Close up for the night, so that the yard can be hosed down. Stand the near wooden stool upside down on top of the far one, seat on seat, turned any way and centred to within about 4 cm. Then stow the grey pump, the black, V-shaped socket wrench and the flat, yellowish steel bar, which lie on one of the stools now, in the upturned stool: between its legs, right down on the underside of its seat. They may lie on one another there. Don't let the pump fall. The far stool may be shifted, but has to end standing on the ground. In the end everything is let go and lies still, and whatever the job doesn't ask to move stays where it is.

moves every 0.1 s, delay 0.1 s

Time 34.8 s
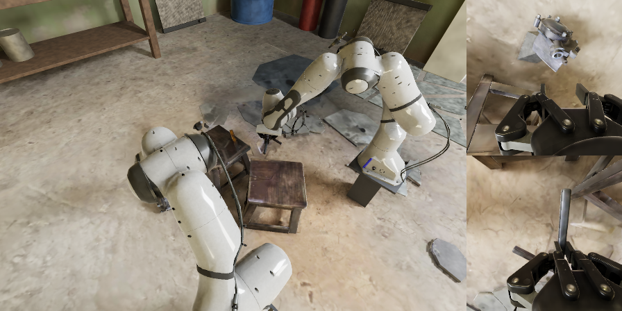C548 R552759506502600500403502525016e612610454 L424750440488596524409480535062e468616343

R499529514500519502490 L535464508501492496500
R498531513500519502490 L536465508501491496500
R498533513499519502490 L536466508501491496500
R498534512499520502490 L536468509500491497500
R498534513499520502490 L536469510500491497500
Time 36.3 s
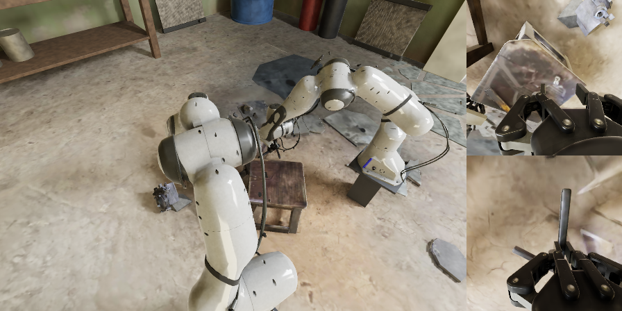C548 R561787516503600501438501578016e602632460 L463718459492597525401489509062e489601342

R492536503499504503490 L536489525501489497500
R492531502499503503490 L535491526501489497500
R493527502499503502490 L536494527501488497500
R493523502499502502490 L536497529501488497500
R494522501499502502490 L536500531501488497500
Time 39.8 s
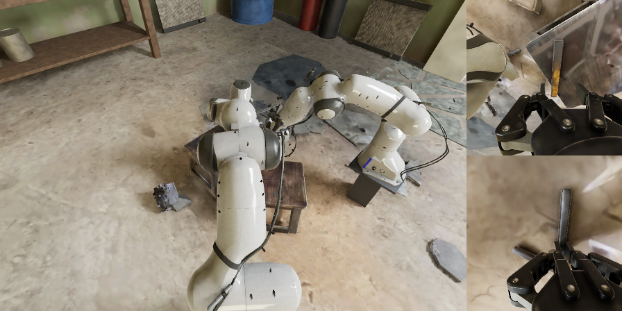C548 R559804517500600499443501582016e599647465 L505721486493597524403499474062e507619358

R500498499 L499499498
hold
hold
hold
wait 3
R501500501500500500533
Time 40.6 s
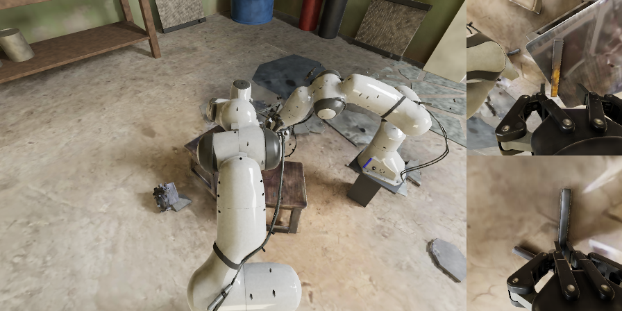C548 R559804517500600499443501582016e599647465 L505721486493597524403499474062e507619358

R501500501500500500533
R500500501500500500532
R501501500500500500523
R501503499500500500514
R502503499500500500505
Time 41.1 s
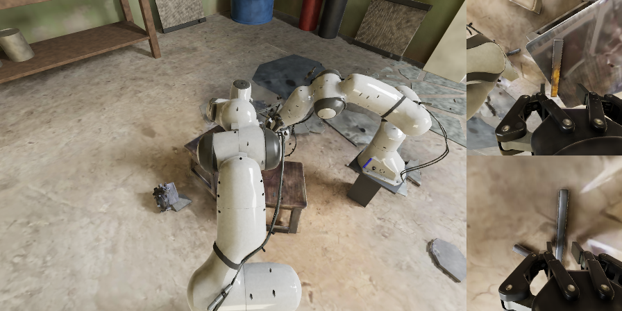C548 R559803517500600500443501582046e599646465 L505720486493597524403499474062e507619357

R501503499
R500503499
R499502499
R499502499
R499502500
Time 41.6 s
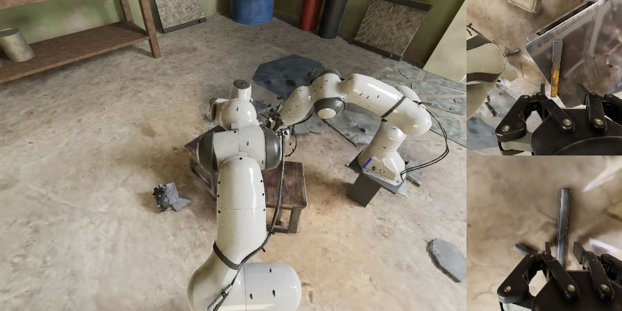C548 R559803517500600499443501582048e599646465 L505720485493597524403499474062e507618357

R499502500
R500502501
R500495501 L500508501
R500487501 L500515501
R500476501 L499526503
R501465500 L499535506
R501462500 L498537509
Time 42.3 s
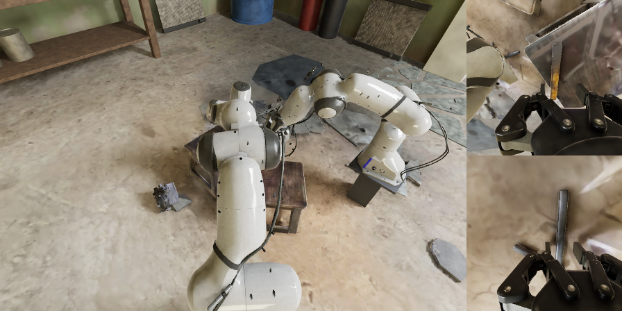C548 R559802517500600500443500582048e600645465 L505723484493597524403499475062e507619358

R503463498 L499535512
R504473496 L499528513
R506482495 L499522514
R506489495498499498500 L500517514
R506493496498499498500 L500514513
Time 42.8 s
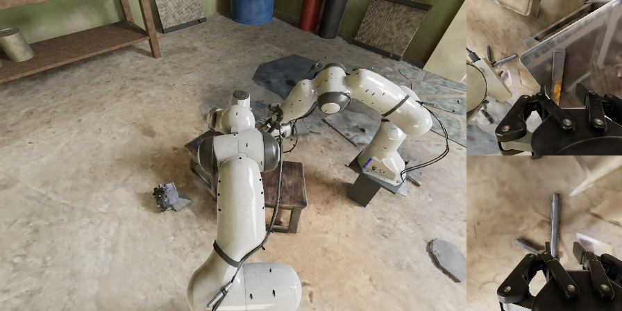C548 R558793518498600501443498582048e601638463 L504733484493597523403499475062e507624360

R505494497498499498500 L500512513
R504494498 L500511512
R502494498 L500509512502499499494
R501495499 L500508512502499499494
R501496499 L499507511501499499491
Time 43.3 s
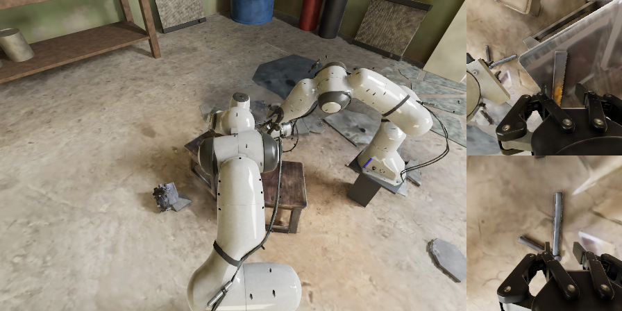C548 R559792517499600500443500582048e601637462 L505735484493597524403499475058e507626361

L499507510501499500495
L499507510501499500491
L500507511501499500494
L500506510501500500491
L500503509501500500495
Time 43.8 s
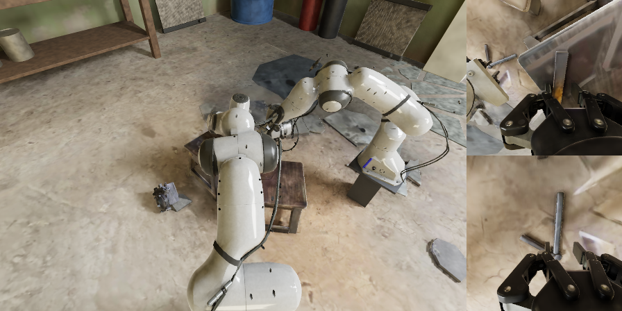C548 R559791517500600499442501581048e601635462 L504737485493597524403499474044e507627361

L500500507501500500492
L500500504500500500495
L501500501500500500489
L501501499499500500494
L501502497499500500491
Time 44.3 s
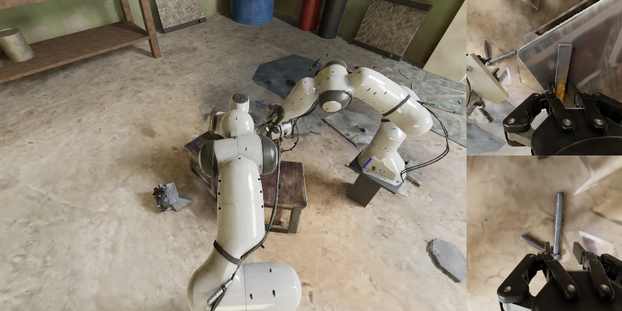C548 R559791517500600499442501581048e601635462 L504738488493596525403500474032e507630362

L500503497
L500503497499500500492
L500504496499500500495
R499502501 L499504496499500500492
R499502501 L499504496499500500495
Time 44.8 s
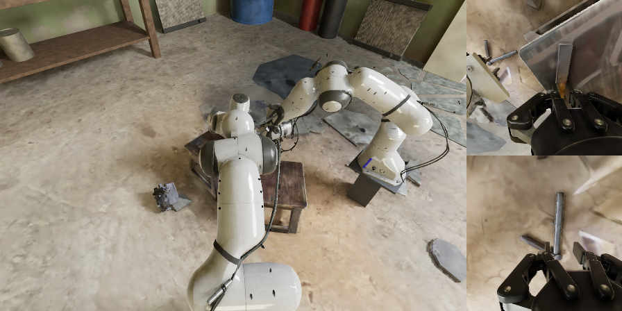C548 R559791517500600500442501582048e601635462 L505738488493596526403500474020e507630362

R499502501 L499504496499500500488
R499501501 L499504496499500500488
R499501501 L499504496499500500488
R499502501 L499504496
R499502501 L499504496
R499501501 L499504496
R499501501 L499504496
L499504496
L499504496
L499499496
L499494496
L499486496
L499480496
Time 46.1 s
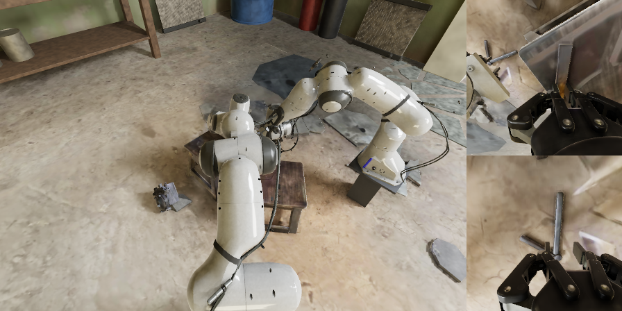C548 R559791517500600500442500582048e601636462 L505738488493596526403500474019e507630362

L499476496
L499472497
L500469498
L502467499
L502467499
